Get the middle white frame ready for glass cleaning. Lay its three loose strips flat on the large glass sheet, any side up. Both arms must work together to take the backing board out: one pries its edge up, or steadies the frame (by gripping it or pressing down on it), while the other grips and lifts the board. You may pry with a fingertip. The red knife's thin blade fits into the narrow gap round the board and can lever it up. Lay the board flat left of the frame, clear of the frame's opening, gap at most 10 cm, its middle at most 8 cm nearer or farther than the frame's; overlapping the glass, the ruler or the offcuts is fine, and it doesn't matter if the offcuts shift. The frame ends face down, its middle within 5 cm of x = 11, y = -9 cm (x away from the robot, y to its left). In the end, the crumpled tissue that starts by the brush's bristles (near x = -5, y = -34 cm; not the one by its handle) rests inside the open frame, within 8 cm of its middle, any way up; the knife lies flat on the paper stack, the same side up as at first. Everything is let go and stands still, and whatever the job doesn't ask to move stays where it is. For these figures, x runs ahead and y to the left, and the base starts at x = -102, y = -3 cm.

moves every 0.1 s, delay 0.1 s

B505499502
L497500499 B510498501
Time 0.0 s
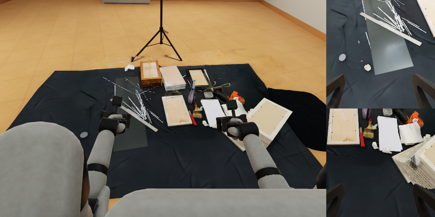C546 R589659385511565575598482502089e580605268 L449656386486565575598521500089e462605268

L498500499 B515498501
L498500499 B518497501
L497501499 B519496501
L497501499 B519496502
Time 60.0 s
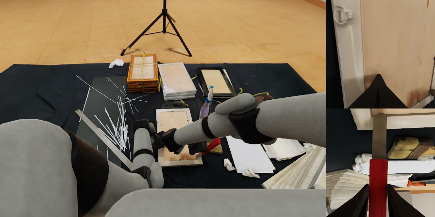C546 R552661344567574506496497600023e548560302 L506683362551582527584446506000e488598280

R500495506 L499502498
R498495507 L499502498
R499495507 L499502498
R499495507 L500502498
R499495507 L500502498
R499496506 L499502498
R500496505 L499502498
R501497504 L500502498
R501497503 L500502498
R501497502 L500502498
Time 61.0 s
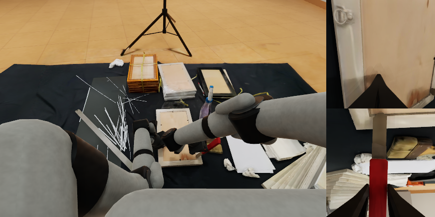C546 R552661345567574506495496600023e548560302 L506683362551582527584446506000e488598280

R501498501 L500502498
L500502498
L500502498
L499502498
R501500500 L499502498
R502501500 L500502498
R503501500 L500502498
R503502500 L500502498
R501502500 L500502498
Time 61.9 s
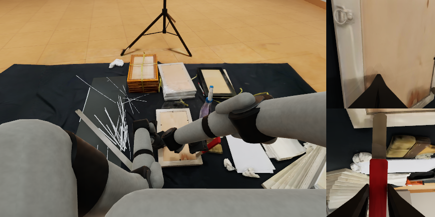C546 R552661345568573507495496600023e548560302 L506683362551582527584446506000e488598280

R501503500 L500502498
R501503500 L500502498
R500504499 L499502498
R499504498 L500502498
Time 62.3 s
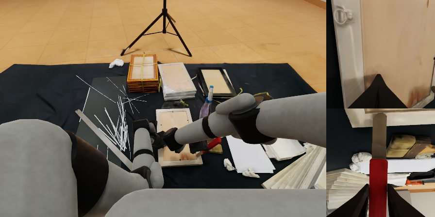C546 R553661346568573507495496600023e548560302 L506683362551582527584446506000e488598280

R499504499 L500502498
R499503499 L500502498
R500502499 L499502498
L500502498
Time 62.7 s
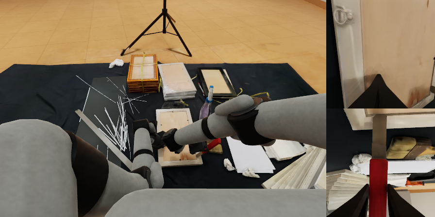C546 R552662345568573507495496600023e547561302 L506683362551582527584446506000e488598280

L500502498
L499502498
L500502498
L500502498
L499502498
L500502498
L500502499
L499502498
L499502498
L499502498
R497501499500499502490 L499502498
R494502498500498503490 L499502498
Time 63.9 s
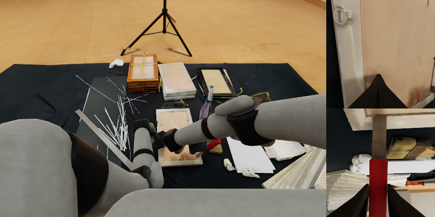C546 R552662346568573507495495600023e548561302 L507683362551582527584446506000e488598281

R493501499501498503490 L499502498
R491500498500498503490 L499502498
R491500498499498504490 L499502498
R491500498499498504490 L499502498
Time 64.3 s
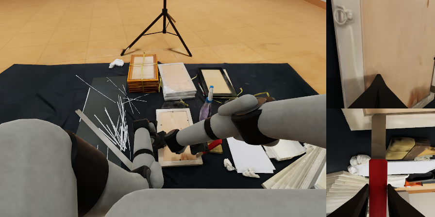C546 R553663346566574509493494600023e550561302 L507683362551582527584446506000e488598281

R488500498499498504490 L499502498
R486500498499498504490 L499502498
R485502497499497504490 L500502498
R484503497499497504490 L500502498
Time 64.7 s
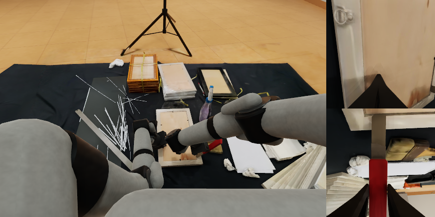C546 R554663346565575511492493599023e551561302 L506683362551582527584446506000e488598281

R484502497499497503490 L500502498
R484502497499497503490 L500502498
R484502497499498503490 L500502498
R484502497499498503490 L500502498
R485502497499498503490 L500502498
R485502497499498503490 L500502498
R484502497499498503490 L500502498
R484502497499498503490 L500502498
R485502497499498503490 L500502498
R485502497499498503490 L500502498
R484502497499498503490 L500502498
R484502497499498503490 L500502498
R484502497499498503490 L500502498
R486503495504492505490 L500502498
R487504493508486506490 L500502498
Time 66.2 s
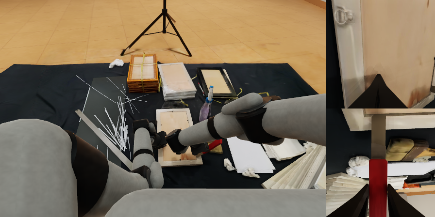C546 R553663346564575513490491599023e553561302 L506683362551582527584446506000e488598281

R492506488512490510490 L500502498
R494508485514496513490 L500502498
R495509485510500513490 L500502498
R494509487504503511490 L500503498
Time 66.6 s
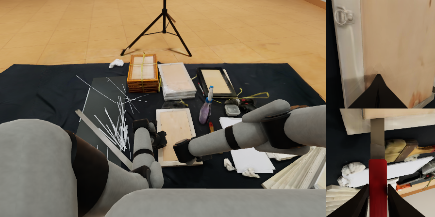C546 R555664343554577533484471594023e567565300 L506683362551582527584446506000e488598281

R493509488502505510490 L500503498
R493507489503505509490 L500503498
R493507490499508511490 L500503497
R492507490494512513490 L500503497
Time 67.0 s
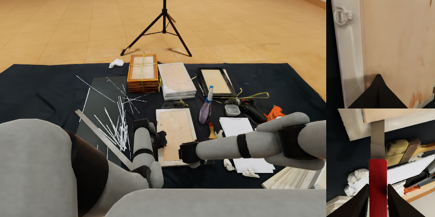C546 R556666341549580534495463593023e575569296 L506683362551582527584446506000e488598281

R493507495490511515490e507488504 L500503498
R494506498488507516490e508480507 L500503498
R495505503490500515490 L500503498
R494504503493495513490 L500503497
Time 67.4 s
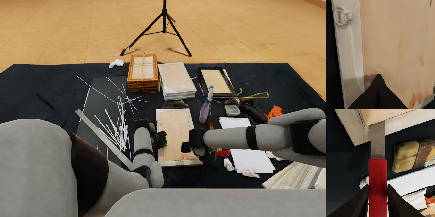C546 R557668341537591519514474596023e580566296 L506683362551582527584446506000e488598281

R494503502494494511490 L500503497
R492501500495496508490 L500503497
R491501500495495509490 L500503498
R492502502495493511490 L500503498
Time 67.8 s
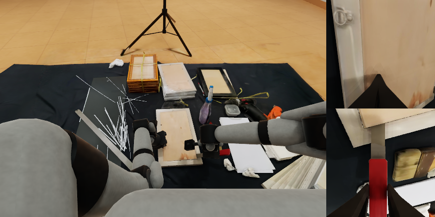C546 R558669343525596515511481598023e584561296 L506683362551582527584446506000e488598281

R494502503495493512490 L500503497
R494499502496496507490 L500503497
R494497501498499503490 L500503497
R493497501 L500503497
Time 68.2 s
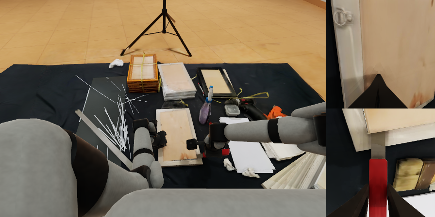C546 R558671343514598512507487599023e587559295 L506683362551582527584446506000e488597281

R493497500 L500503497
R494497500 L500503497
R494497500 L500503497
R494497500 L500503497
R494497500 L500503497
R494498501 L500503497
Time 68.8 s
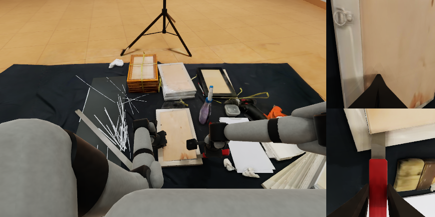C546 R558671343514598511507488599023e587559295 L506683363551582527584446506000e488598281

R496498502 L500503497
R497498501 L500503497
R498498501 L500503497
R499499501 L500504497
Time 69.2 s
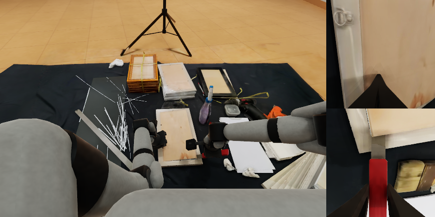C546 R557671342513599510506489599023e587558295 L506683363551582527584446506000e488598281

L500503497
L500504496
R500501504498497506490 L500501499
R501503507496494512490 L500498500
R500500500500500500490 L500500500 B500500500
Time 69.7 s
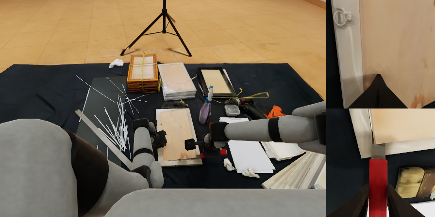C546 R554671343505600508503492600023e587558295 L506682363550582527584447506000e488598281

R500500500500500500490 L500500500
R492501500499497504490
R502500495 L500505498
R506496493 L499511495
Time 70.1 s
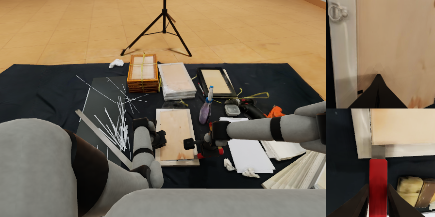C546 R551671342501600507500493600023e588557295 L505682363549583526585447506000e488597281

R506497494 L502509495
R505498498 L499511492e500503496
R507501499 L500510493e500502497
R508501500 L500509496
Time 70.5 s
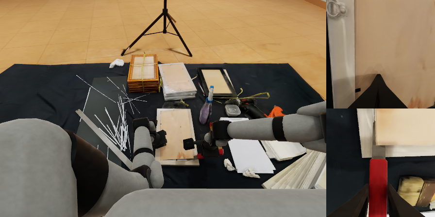C546 R551670341500600506500494600023e589557295 L506682363550583526584447506000e488597281

R508501500 L496513494e498502498
R509501500 L497510496
R508501500 L492514498
R507501499 L492513497e497501499
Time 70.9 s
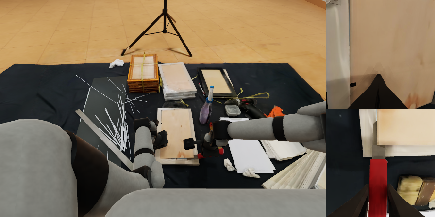C546 R551670342501600507501493600023e589557295 L508682362551582525584446505000e489598281

R504501499 L492510500
R503501499 L486515500502498502500e496501499
R502501498 L485513500502498503500e496501499
R502501497 L482515503503497503500e495500501
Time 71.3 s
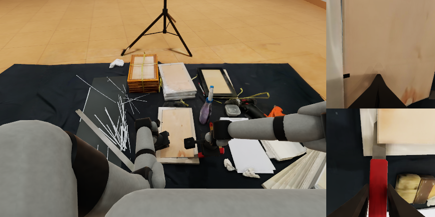C546 R552669342501600508501492600023e589556295 L510682360553582523583445505000e489598280

R501501498 L479514503502497503500e494500502
R500501498 L471519508504495504500e492500502
R499501498 L472512504502496505500e492501501
R499501497 L475511505503497504500
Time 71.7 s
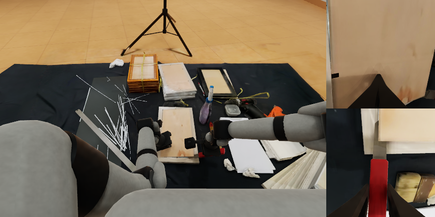C546 R552669343502600508501492600023e589556295 L513681359554581522582443505000e490598280

R500501497 L465519508504495506500e490500503
R499501497 L458517507503495507500e489501502
R498501498 L464512508504496507500
R499501498 L450519514506494509500e487501503
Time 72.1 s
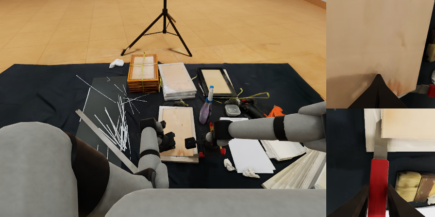C546 R553670342502600508502492600023e589556295 L518681358558579520580440504000e491598279

L449515510504495510500e487502501
L457513511504495508500
R499498502 L457516508503496509500e488501502
R500498503 L460507511503496507500
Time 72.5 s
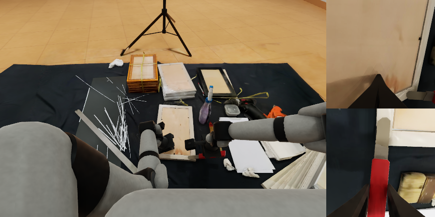C546 R553670341502600507501493600023e589557294 L517683358557579522580441505000e491598279

R500498504 L452510516505495510500e487499505
R500498504 L453506515505496510500
R501498503 L446511517505495511500e486500504
R501498503 L448506518505496511500
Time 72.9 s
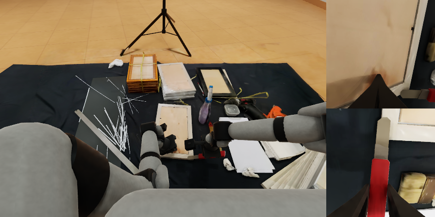C546 R552670341501600507501493600023e589557294 L520683356560578520578438506000e491598279

R501498503 L438510524507494513500e485499507
R501499502 L440506524507495514500
R501499501 L442511521507495514500e487500504
L435510526508494515500e485499506
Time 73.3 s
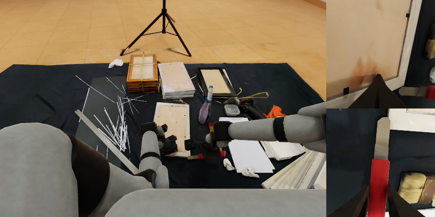C546 R552670341501600507501493600023e589557294 L521683355561577519578437506000e491598279

L442506523506495513500
L421512535510492517500e481498510
L424508531509494518500
L432514522507495517500e485500504
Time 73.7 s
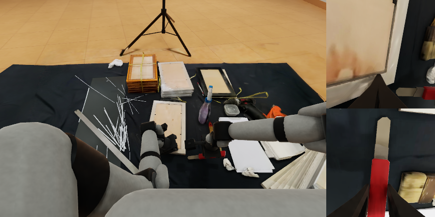C546 R552670341502600507501493600023e589557294 L522682355562576519576436506000e491598279

L426510528508494517500e484500505
L432508527508495516500
L425515528509494518500e483500506
L415511534510493520500e481500506
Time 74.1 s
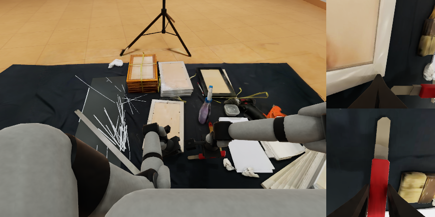C546 R553670341502600507501493600023e589557294 L525683353564575517575435507000e492598279

L429507531509494516500
L402516546513491521500e476497513
L418502539510493517500
L437496543511496514500e485495513
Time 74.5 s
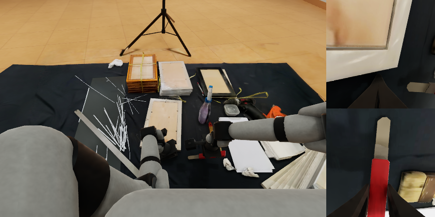C546 R553670341502600507501493600023e589557294 L522686349561578515577437509000e492600277

L429495552514494516500e482493516
L423498557516494517500e481493518
L415497569519493518500e478491521
L404496579522491521500e477491523
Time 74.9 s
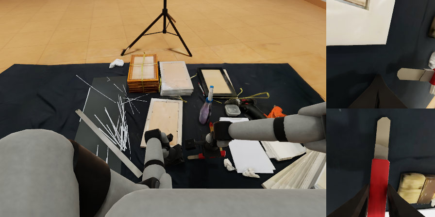C546 R552670341502600507501493600023e589557294 L529686341565575506575434512000e493600274

L398497588524490521500e477491526
R502500499 L402496586524490521500e480493524
R502500499 L374502617532486526500e469491534
R502501499 L378495610530489528500e477491531
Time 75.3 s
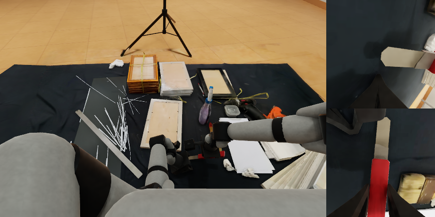C545 R551669341502600507501493600023e588555295 L530685341567574506573432512000e493599273

L436497550514496517500e490498513
R502502500 L432505548514495517500e489495514
R502502499 L423497562518494519500e487494516
R501502499 L419497573522493520500e486492519
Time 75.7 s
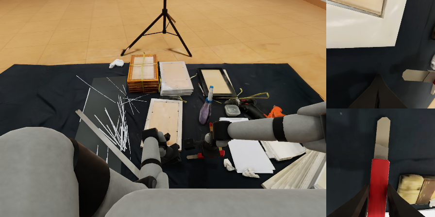C546 R551670341501600507501493600023e589557295 L526687342565576507575435513000e491600275

L409495583524492522500e484491521
L417493578522492520500e486491522
R498500502e500502501 L392505606530488525500e479489534
L391496603528490527500e480491529
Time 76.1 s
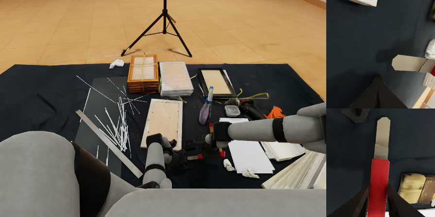C545 R552669342502600507501493600023e588555295 L535684333571570498570430516000e491599274

R497497497e501497502 L371504626536488532500e474489536
R497495500 L379495618533489531500e481490532
R500498505 L436495552514495517500
R500500503 L493498511503499501500
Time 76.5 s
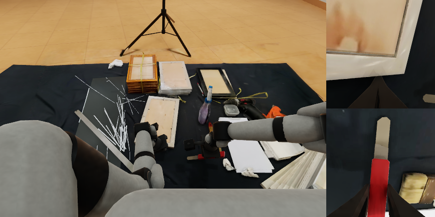C546 R552671341501600506501494600023e589557295 L505687359549584524585448507000e488598280

R500500503 L505495508502500498500
R499500503 L504495508503500498500
L503495508503500498500
L502496507
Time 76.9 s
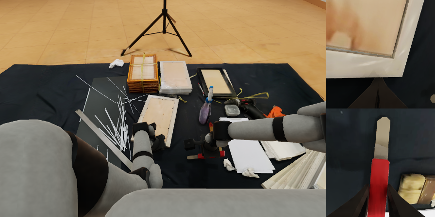C546 R552670341501600507501493600023e589556295 L504687359548584524586449507000e488598280

L503496508
L503495508
L503495508
R500491500 L503486507
R500481500 L503476507
R503475501 L499466510503500498500
R510476501 L494461513504499498500
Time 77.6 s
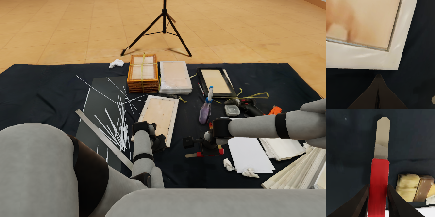C546 R550665342500600508500492600023e590553295 L504683357548585523586449508000e488600277

R510484498 L492467514504500499500
R507492497 L494478511503500498500
R504497496 L496483509503500498500
R503498496 L497481513504500498500
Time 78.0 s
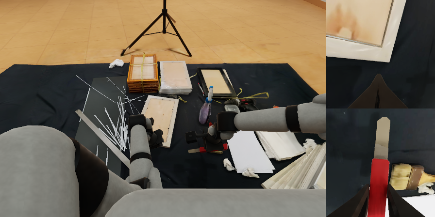C546 R552658343500600509500491600023e593548294 L501675358547585523586450509000e488601275

R503498497 L499482513504500498500
R504498497 L500483512504500498500
R504498496 L499482513504500498500
R504498496 L500482513504501497500
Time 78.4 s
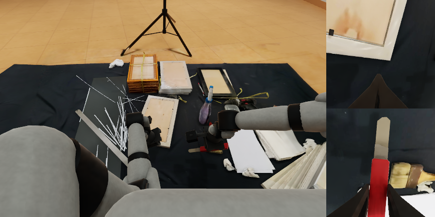C546 R552657343500600509500491600023e593547294 L499673358547585523586450509000e487602275

R503499496 L500485512504501498500
R502501496 L501486514505500498500
R502502496 L504486514505500498500
R502503496 L504488513504500498500
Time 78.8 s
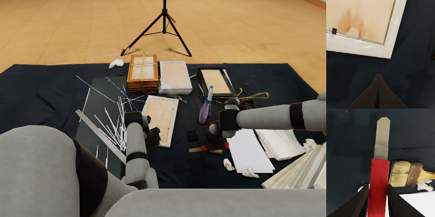C546 R552656342500600509500491600023e594546294 L498672358548585523586450509000e486602274

R502502496 L504488513504500498500
R502502496 L503489512504500498500
R502502497 L502491510504500499500
R501502499 L502494506
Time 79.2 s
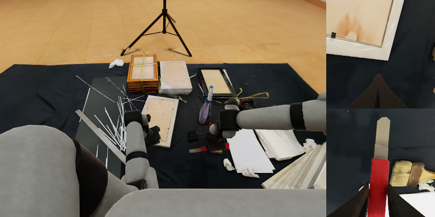C546 R553656342501600508500492600023e594546294 L498670359548584524585449508000e486602275

L502498503
L501500502
hold
hold
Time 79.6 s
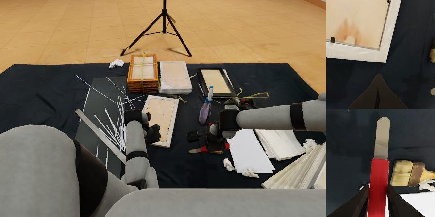C546 R553656342501600508500492600023e594546293 L498669360548584526585449507000e486602275

hold
R512500500 L503508507502499500500
R524499500 L505515514505497501500
R533497500 L507521518507495502500
R533496502 L505523520507494503500
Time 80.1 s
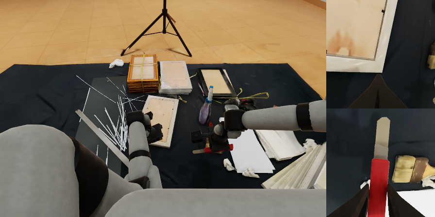C546 R558656341501600507501493600023e596544292 L501671365549581533585447505000e488601276

R531496503 L504524514506494502500
R528497502 L500520510505495502500
R521499502 L498513504502497502500
R517499502 L497509500500499502500
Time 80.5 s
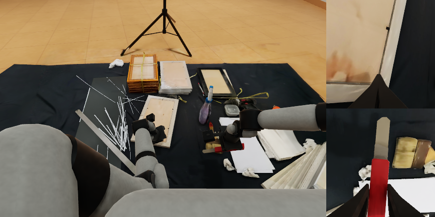C546 R569655341501600507501493600023e601541288 L504679371545578543585448506000e491599278

R514498502 L496506501501499502500
R516498502 L495507500
R516499502 L495508498
R512499502 L495508498500498502500
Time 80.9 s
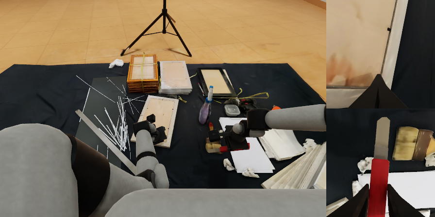C546 R574654341501600507501493600023e602539287 L504680371545578544585448505000e492598279

R507500501 L494504500
R504500502 L496506499
R502500502 L495508497
R501500502 L495509497
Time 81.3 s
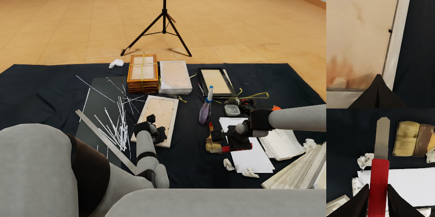C546 R576654341501600507501493600023e603539286 L504681372544577546585448506000e492598279

R501500502 L495508498
R502500502 L494507499
R501500502 L494507499
L494506499
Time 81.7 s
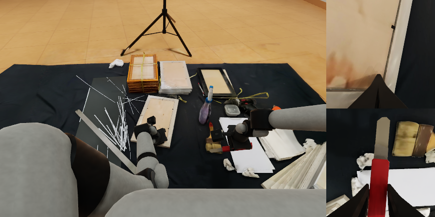C546 R576654341501600507501493600023e603539286 L505683372544578545585448506000e491598279

L494506499
L494505499e494502501
L494505498
L493506497
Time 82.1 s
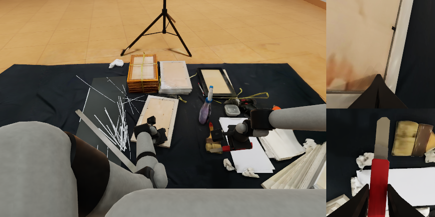C546 R576654342501600507501493600023e603539286 L505683372544577546585448506000e491598280

L494506497
L496504498
L496504497
L496504498
L495503498
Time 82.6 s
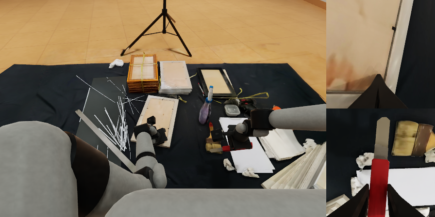C546 R576654342501600507501493600023e603539286 L505683372544577546585448506000e490598280

L496503498
L496503499
L497504498
L497503499
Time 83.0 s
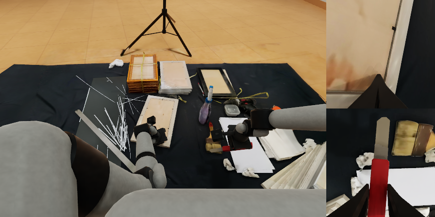C546 R576654342501600507501493600023e603539286 L504683372544578546585448506000e490598280

L498502499
L498502499
L498502499
L498503499
L498503499
L499502499
L499502499
L498503499
L499502499
L499502499
L501502498
L504503497499500499500
L510504494498501499500
L514502494497501499500
L519503492497502499500
